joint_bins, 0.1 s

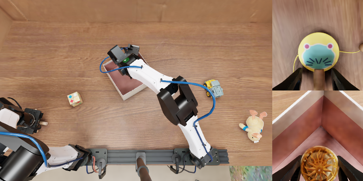R joints 41 138 109 -41 26 49, 459 43 33, 53 -13 -84, -22 -97 1, 51. L joints 55 94 48 -35 -5 -24, 152 495 16, 2 16 -99, 98 -17 -1, 42. Camera 63 35 791, 31 -2 -95, 0 -100 2

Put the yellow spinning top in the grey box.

128 128 128 128 128 128 93 128 128 128 128 127 128 115
